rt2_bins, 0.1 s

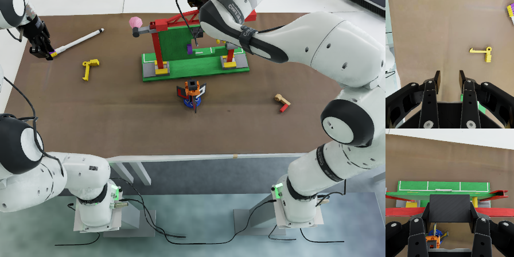R 539 -38 403, 52 6 -85, 12 -99 1, 51. L 411 521 318, 0 0 -100, 100 7 0, 35. Camera -249 16 1089, 42 0 -91, -2 -100 -1

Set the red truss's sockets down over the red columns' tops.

0 131 131 126 128 125 128 222 128 128 128 128 128 128 152
